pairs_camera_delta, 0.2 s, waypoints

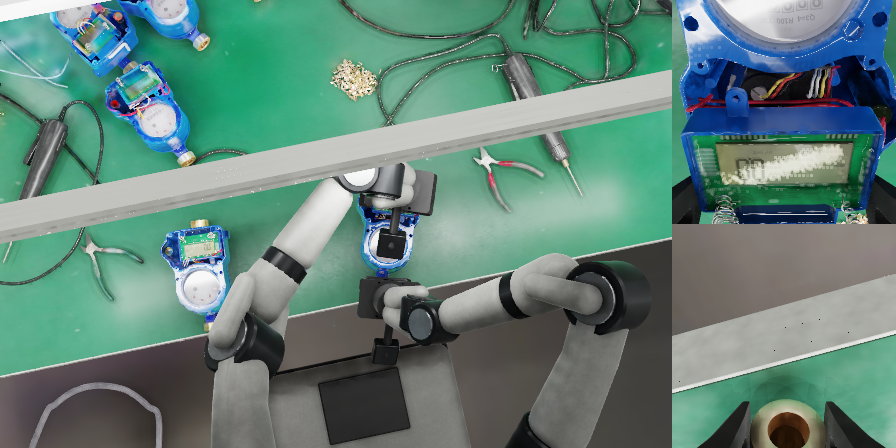R 80 118 1429, -11 -10 99, -99 -7 -11, 32. L 100 -50 1339, 2 5 100, -99 -14 3, 70. Camera 1458, 0 -15 -99

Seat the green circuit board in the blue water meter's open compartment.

R: position x=+4 y=-4 z=+2 rotation rx=+0.5 ry=+0.5 rz=+0.4 grip=-13 | L: position x=+1 y=+0 z=+5 rotation rx=+0.0 ry=+0.0 rz=-0.5 grip=-14
